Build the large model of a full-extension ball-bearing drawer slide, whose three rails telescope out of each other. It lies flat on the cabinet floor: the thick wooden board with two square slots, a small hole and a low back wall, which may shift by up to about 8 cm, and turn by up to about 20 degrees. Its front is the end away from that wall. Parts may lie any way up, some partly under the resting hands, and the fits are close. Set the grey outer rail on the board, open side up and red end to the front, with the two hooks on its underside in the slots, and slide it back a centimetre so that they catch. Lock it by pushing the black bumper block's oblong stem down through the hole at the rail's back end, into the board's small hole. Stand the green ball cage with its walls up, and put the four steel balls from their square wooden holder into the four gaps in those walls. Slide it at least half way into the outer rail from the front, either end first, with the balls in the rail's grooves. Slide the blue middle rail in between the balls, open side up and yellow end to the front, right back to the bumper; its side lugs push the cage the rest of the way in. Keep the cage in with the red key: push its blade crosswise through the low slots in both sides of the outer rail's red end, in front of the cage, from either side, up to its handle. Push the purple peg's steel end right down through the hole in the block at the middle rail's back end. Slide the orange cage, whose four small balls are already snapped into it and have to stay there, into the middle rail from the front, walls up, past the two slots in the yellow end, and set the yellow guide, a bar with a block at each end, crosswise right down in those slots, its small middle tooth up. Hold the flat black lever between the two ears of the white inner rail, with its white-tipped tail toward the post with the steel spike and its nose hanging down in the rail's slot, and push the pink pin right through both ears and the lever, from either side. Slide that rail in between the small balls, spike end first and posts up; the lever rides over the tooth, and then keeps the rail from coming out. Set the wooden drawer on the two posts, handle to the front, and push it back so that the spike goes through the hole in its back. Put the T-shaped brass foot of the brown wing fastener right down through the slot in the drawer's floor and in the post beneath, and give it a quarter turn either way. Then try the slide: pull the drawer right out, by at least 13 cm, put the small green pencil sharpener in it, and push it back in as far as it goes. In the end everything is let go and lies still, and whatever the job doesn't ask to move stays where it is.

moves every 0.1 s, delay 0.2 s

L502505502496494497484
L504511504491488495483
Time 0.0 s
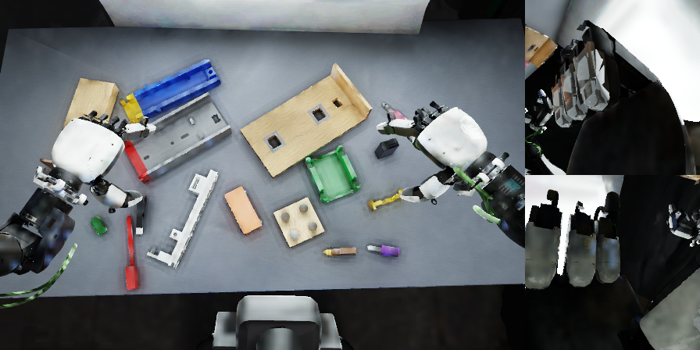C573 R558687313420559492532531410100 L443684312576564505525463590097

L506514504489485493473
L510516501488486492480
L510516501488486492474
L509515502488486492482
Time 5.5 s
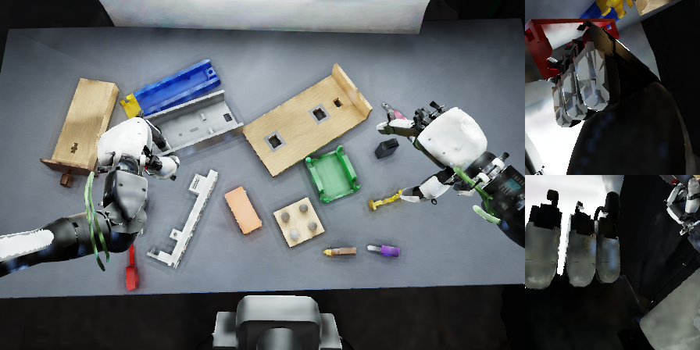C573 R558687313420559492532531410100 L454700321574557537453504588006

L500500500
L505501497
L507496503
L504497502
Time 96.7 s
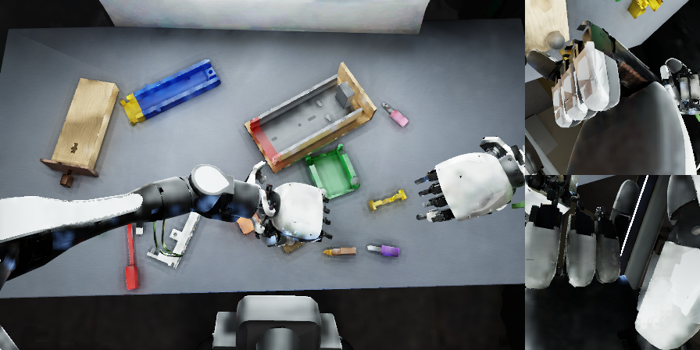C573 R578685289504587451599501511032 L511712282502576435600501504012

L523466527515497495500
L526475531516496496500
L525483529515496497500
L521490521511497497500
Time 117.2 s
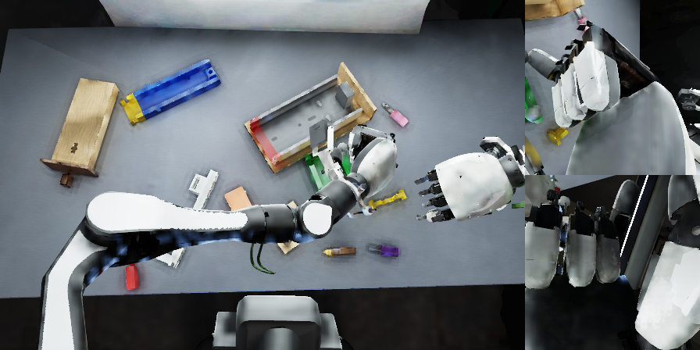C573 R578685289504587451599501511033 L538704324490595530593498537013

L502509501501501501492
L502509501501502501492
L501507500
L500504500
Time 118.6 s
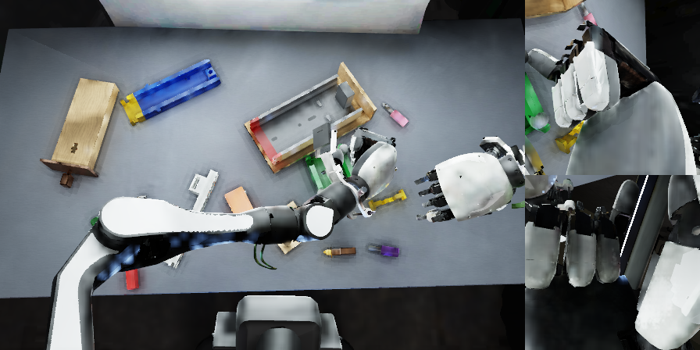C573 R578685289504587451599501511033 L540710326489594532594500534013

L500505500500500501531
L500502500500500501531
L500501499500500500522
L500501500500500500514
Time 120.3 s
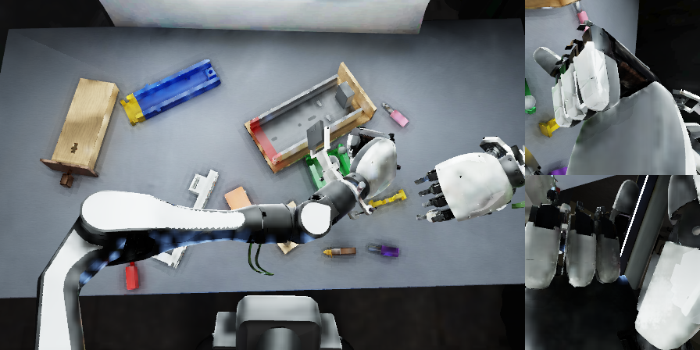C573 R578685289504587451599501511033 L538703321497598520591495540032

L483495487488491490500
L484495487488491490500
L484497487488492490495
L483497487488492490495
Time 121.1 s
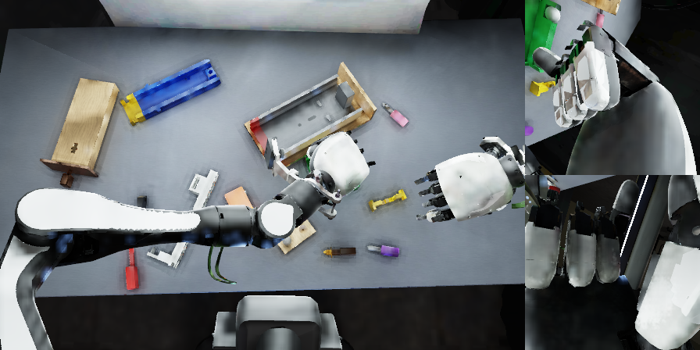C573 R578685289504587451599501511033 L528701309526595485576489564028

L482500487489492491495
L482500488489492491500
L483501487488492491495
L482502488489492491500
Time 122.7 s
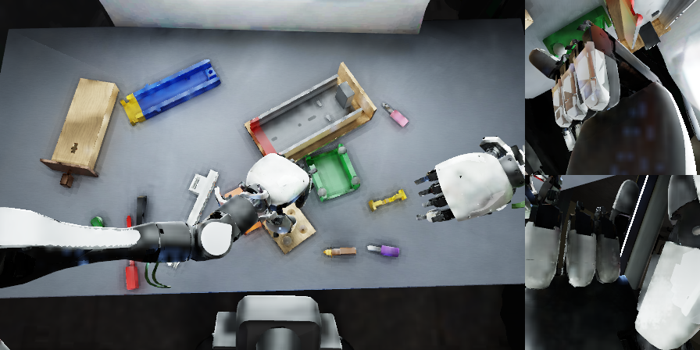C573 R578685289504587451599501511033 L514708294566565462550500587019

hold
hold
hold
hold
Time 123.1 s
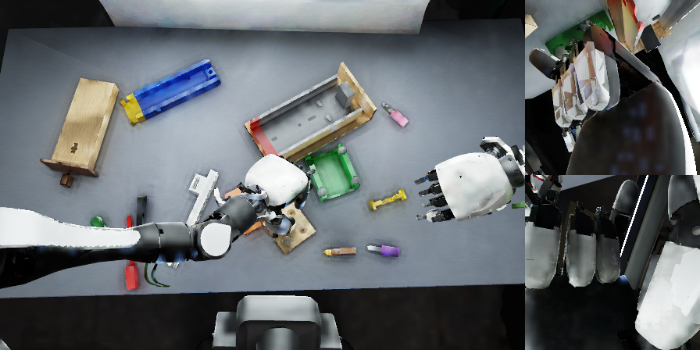C573 R578685289504587451599501511033 L514709294566564462550500587019

L500503500
L500506499
L500508499
L500508499
L500507500
L500507500
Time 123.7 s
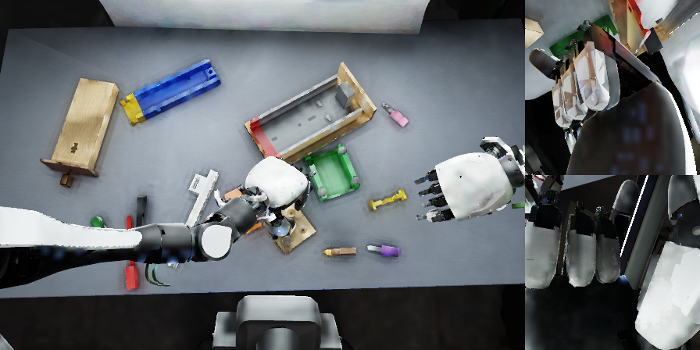C573 R578685289504587451599501511033 L514711294566564461550501586019

L503504501
L505503502
L507503503
L508503503
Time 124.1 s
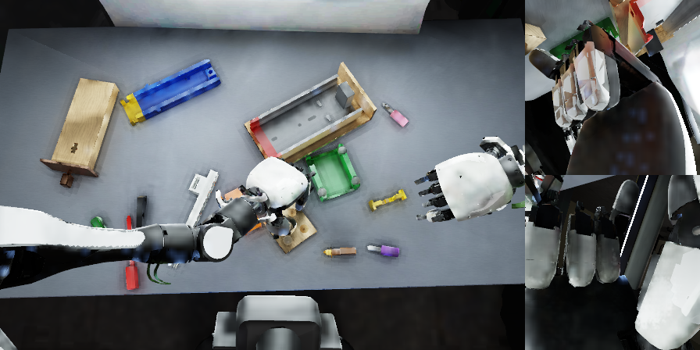C573 R578685289504587451599501511033 L515712294567564462550499587019

L508502502
L508502502
L508502501
L508502501
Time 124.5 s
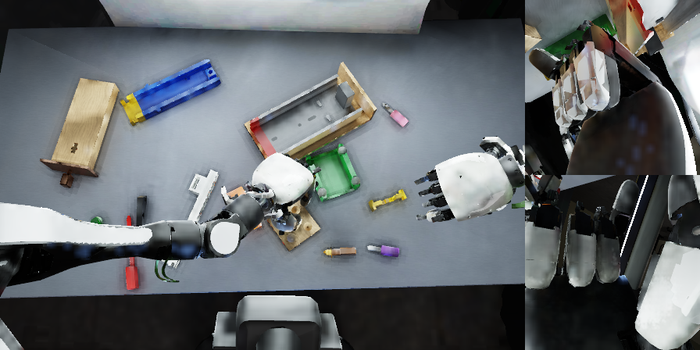C573 R578685289504587451599501511033 L517712296567564463549499587019

L505498499
L503493498
L502489497499500500506
L501487498500500499506
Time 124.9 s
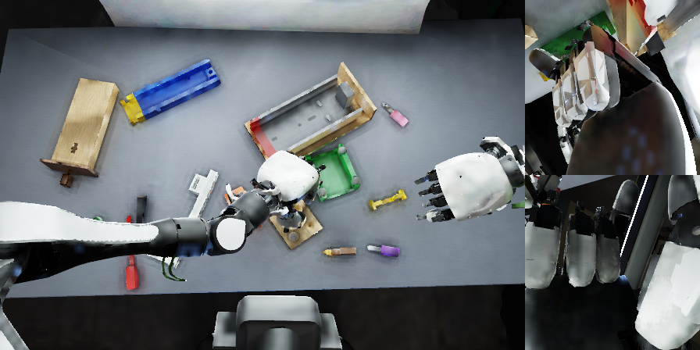C573 R578685289504587451599501511033 L519712297566565463549500587019

L500485499500500499508
L499486500500500500506
L497491492500500500508
L494497482500500500507
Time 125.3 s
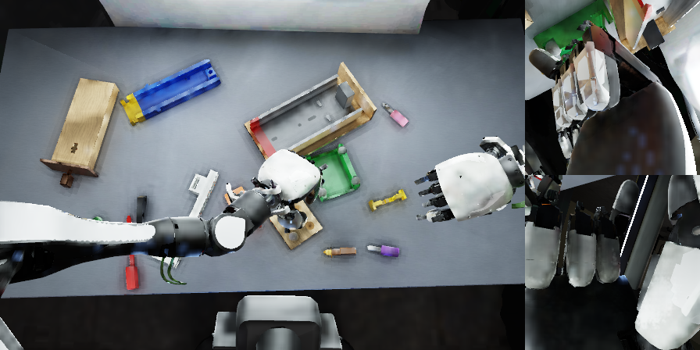C573 R578685289504587451599501511033 L519708297566565462550500587020

L493500477499500500508
L493500478499500500508
L495499486500500500507
L495499489500500500508
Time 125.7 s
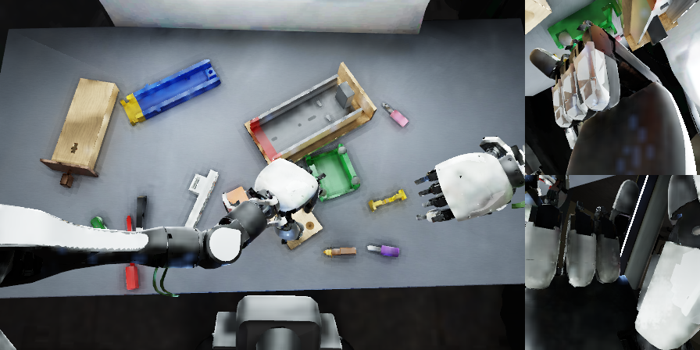C573 R578685289504587451599501511033 L518707290566564461550501587023

L496499490500500500507
L496499490500500500506
L497499491500500500505
L497500492500500500505
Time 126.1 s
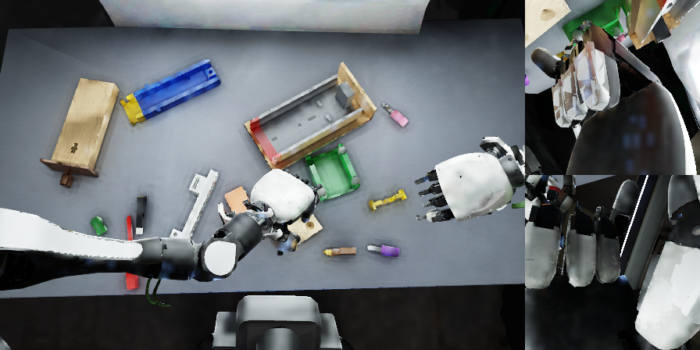C573 R578685289504587451599501511033 L516707286566564461550501587026

L498500495500500500505
L499502497500500500505
L501505498
L500504499
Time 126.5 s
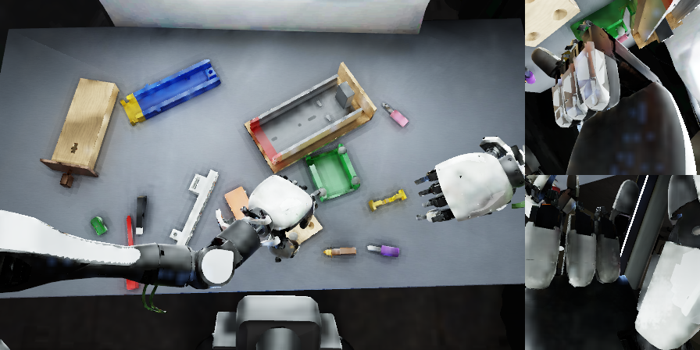C573 R578685289504587451599501511033 L515707284566564461550501587027

L501502498
hold
hold
hold
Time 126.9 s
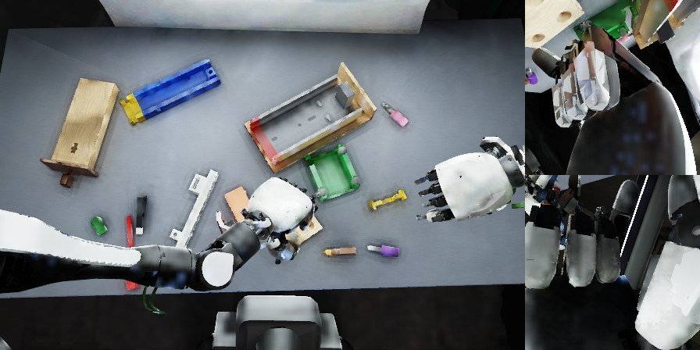C573 R578685289504587451599501511033 L515708283566564461550501587028

L497501501
L494503501
L492504502
L493506503501499500496
L496507502
L498508501
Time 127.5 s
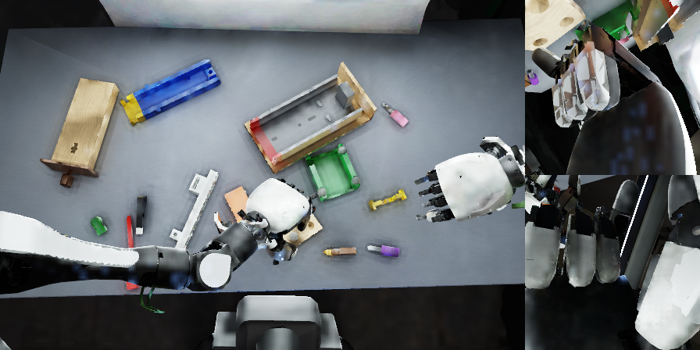C573 R578685289504587451599501511033 L514709283567564461550500587028

L500504501
hold
hold
hold
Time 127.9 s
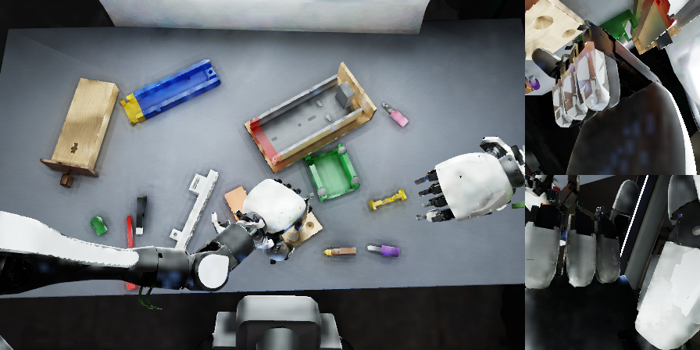C573 R578685289504587451599501511033 L513711283567564462550500587028

hold
L500502500
L501504500
L501504500500500500493
L501504499500500500493
L500503499500500500486
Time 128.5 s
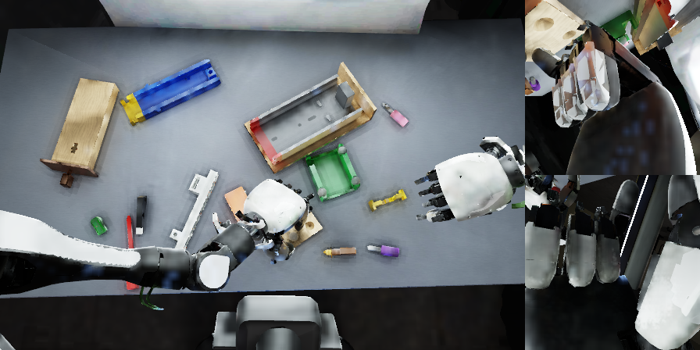C573 R578685289504587451599501511033 L513712283567564462550500587027

L500503499500500501489
L499502500500500501493
hold
L499502500
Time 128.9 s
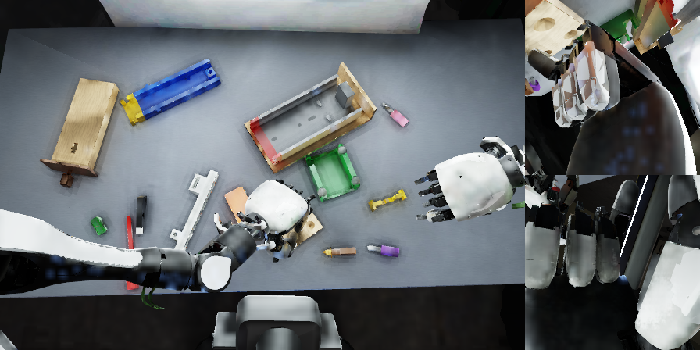C573 R578685289504587451599501511033 L514712283567564463550499587015

L498502500
hold
L499501500500500500489
L499501500500500500489
L499501500500500500490
L499501500500500500490
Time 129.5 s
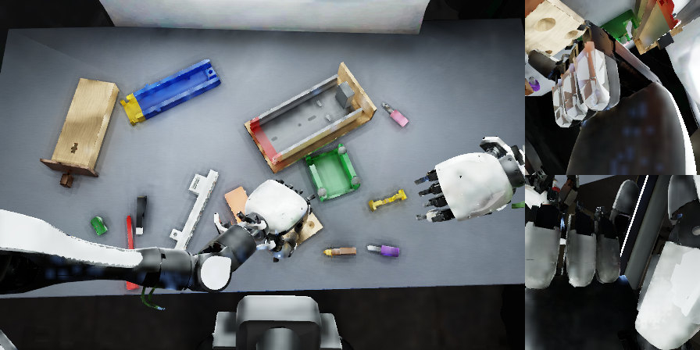C573 R578685289504587451599501511033 L514712283567564463549499587014

L499501500500500501490
hold
hold
hold
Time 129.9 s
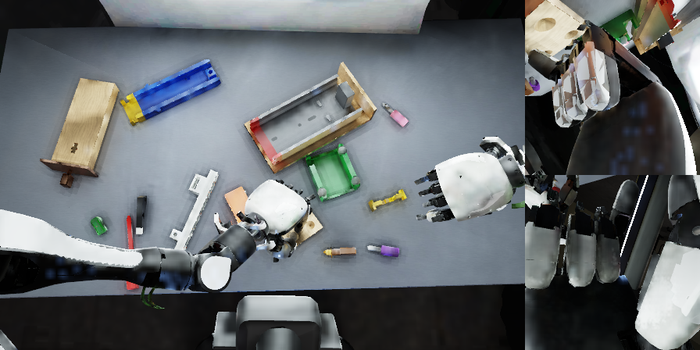C573 R578685289504587451599501511033 L514712283567564462550499587014

hold
L500498500
L500496500
L500484501501501500491
L501473503503502501491
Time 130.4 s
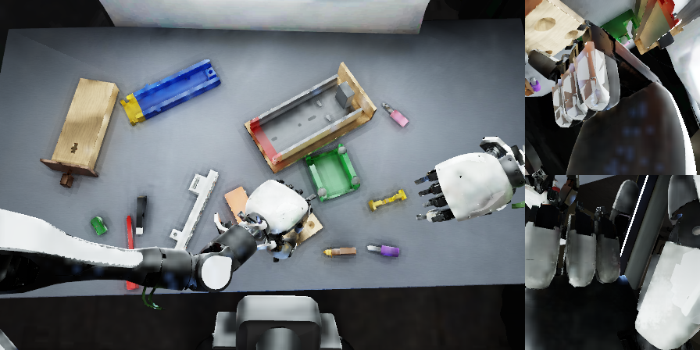C573 R578685289504587451599501511033 L514712283567565462550499587014

L501476509507505505491
L505481514511509508491
L506490515512510508491
L508494515512510508491
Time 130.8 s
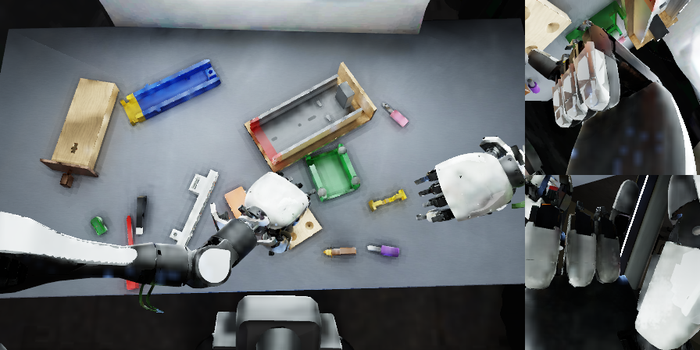C573 R578685289504587451599501511033 L511707287558574465554498584014

L508497516512510509491
L509497517512509508491
L510497517512510508491
L511497517513510509491
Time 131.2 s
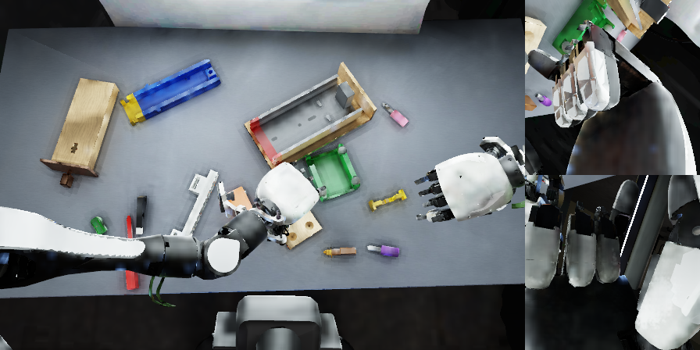C573 R578685289504587451599501511033 L511707293540587472566494575014

L512496517513510508491
L513496517512509508491
L513494517513510509491
L515493518513510508491
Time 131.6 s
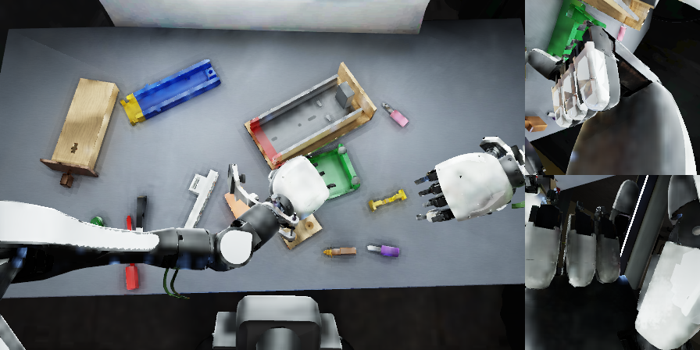C573 R578685289504587451599501511033 L512708301522596485576492564014

L516492517513509508491
L515492517513509508491
L517491517513509508491
L517491517514510509491
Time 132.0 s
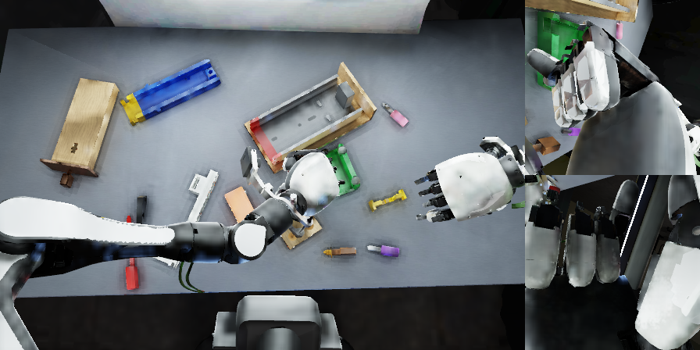C573 R578685289504587451599501511033 L514707309505600502585494552014

L519492515513509508491
L518493512511508506491
L516494509508506504491
L512498506506504502491
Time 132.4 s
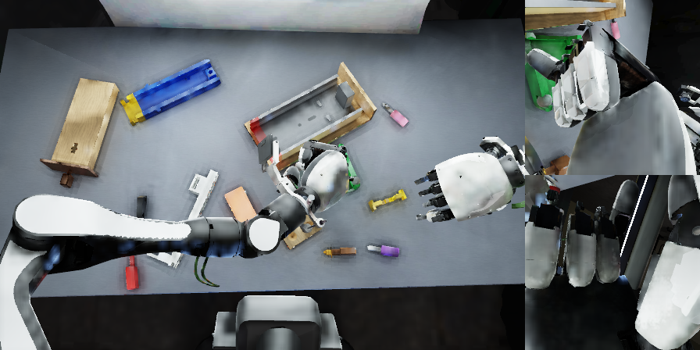C573 R578685289504587451599501511033 L518705316492598520591499541014

L510502503504503500491
L509502502503503500491
L507504501502502500491
L508502502503502500491
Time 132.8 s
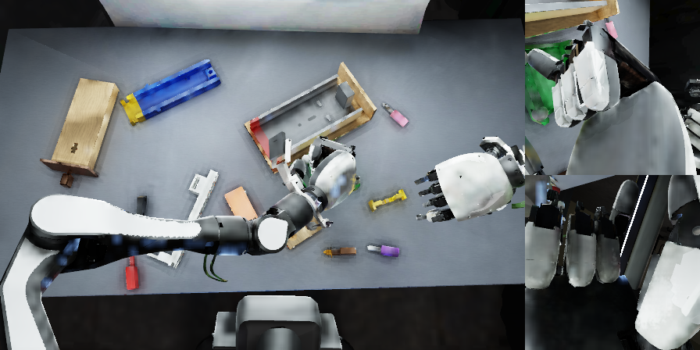C573 R578685289504587451599501511034 L520706319488595528593501537014

L508502502503502500491
L508501501502502500491
L507498500
L506496500
